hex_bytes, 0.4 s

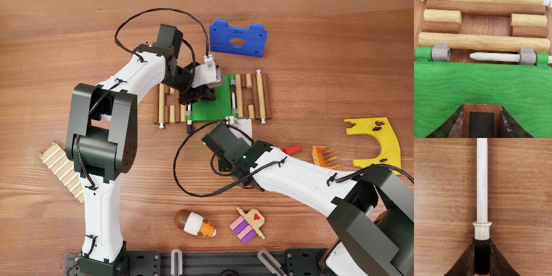R 50 767 227, -1 90 43, 100 0 2, 14. L -17 749 391, 67 74 2, 3 0 -100, 26. Camera 786, -4 94 33, 100 4 0

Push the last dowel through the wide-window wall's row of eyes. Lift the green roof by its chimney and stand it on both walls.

877802839800800800FFF800800800800800800FFF
